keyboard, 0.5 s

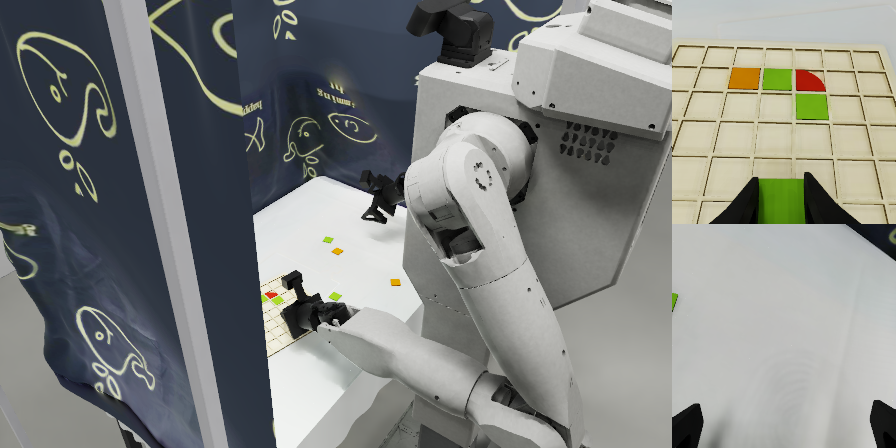R 95 856 1351, -62 63 47, 26 -40 88, 89. L -115 912 959, -55 51 66, 76 -3 65, 24. Camera 949, 0 56 83, 100 0 0

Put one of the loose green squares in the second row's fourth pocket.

L> f10 s4 e1 x2
